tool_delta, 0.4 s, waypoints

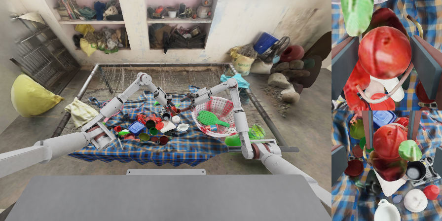R 102 580 489, -77 64 3, 3 0 100, 77. L 53 618 492, 57 82 -3, -3 -1 -100, 49. Base. Camera 839, 0 79 61, 100 0 0

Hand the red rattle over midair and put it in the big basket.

R473505541500498501501 L500500500500500500456 B500500500
